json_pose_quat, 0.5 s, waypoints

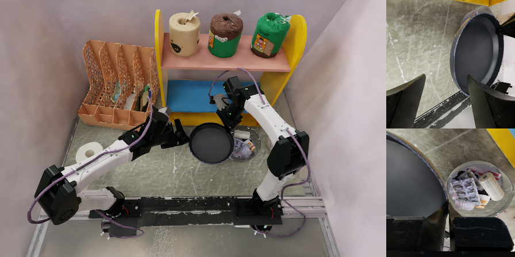R 301 -170 160, 12 24 -96, 67 -74 -10, 2. L 239 32 174, 54 -58 -61, -15 -78 61, 68. Camera -175 24 944, 52 -5 -85, -2 -100 4
{"right": {"position": [0.301, -0.170, 0.160], "rotation": [0.091, -0.927, -0.351, -0.098], "gripper": 0.002}, "left": {"position": [0.239, 0.032, 0.174], "rotation": [0.332, 0.897, 0.025, 0.290], "gripper": 0.068}}

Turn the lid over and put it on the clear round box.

{"right": {"position": [0.292, -0.242, 0.195], "rotation": [0.068, -0.981, -0.140, -0.113], "gripper": 0.000}, "left": {"position": [0.255, -0.010, 0.188], "rotation": [0.505, 0.847, -0.006, 0.163], "gripper": 0.067}}
